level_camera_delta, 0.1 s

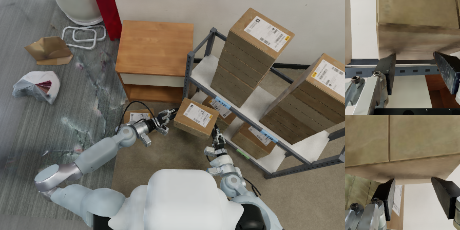R 223 1141 347, -16 18 97, 8 -98 19, 47. L 36 1141 433, 83 22 51, -12 97 -22, 47. Camera 1519, 1 94 34, 100 -1 0

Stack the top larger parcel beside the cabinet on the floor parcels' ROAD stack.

R552477479500511500501 L573476483500510498499
